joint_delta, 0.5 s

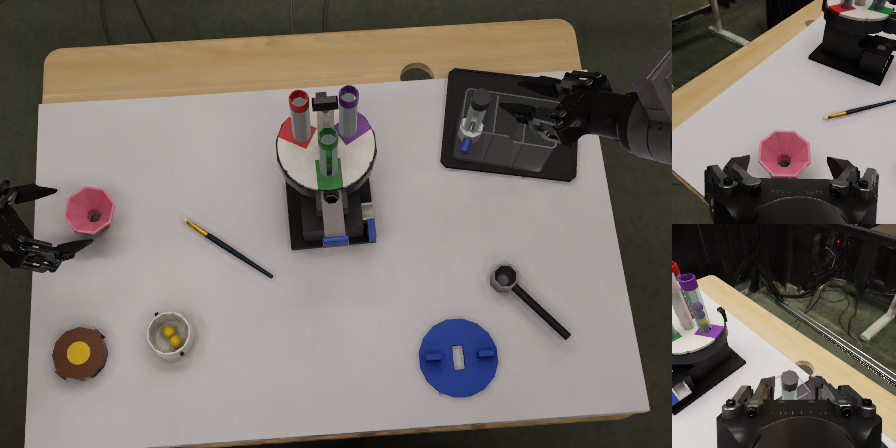R joints 34 37 -93 79 84 -7 -20, 652 -210 175, 53 55 -65, 72 -70 0, 36. L joints 19 -30 22 -62 -36 8 56, 569 359 74, 40 -59 -71, -83 -56 0, 85. Camera 175 44 1147, 32 -2 -95, -7 -100 0

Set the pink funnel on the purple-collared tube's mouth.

R500500500500500500500501 L490471507529514491499501
